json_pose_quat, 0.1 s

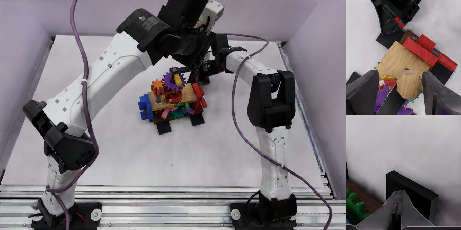R 488 -81 24, 13 73 -67, 25 -68 -69, 0. L 406 -73 274, 58 -48 -65, -63 -78 1, 38. Camera -2 3 704, 46 -3 -89, 0 -100 3
{"right": {"position": [0.488, -0.081, 0.024], "rotation": [0.388, -0.910, -0.090, -0.111], "gripper": 0.000}, "left": {"position": [0.406, -0.073, 0.274], "rotation": [0.144, 0.858, -0.301, 0.391], "gripper": 0.038}}

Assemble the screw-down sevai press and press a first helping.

{"right": {"position": [0.485, -0.084, 0.017], "rotation": [0.371, -0.919, -0.084, -0.103]}, "left": {"position": [0.411, -0.075, 0.274], "rotation": [0.148, 0.853, -0.308, 0.393], "gripper": 0.000}}
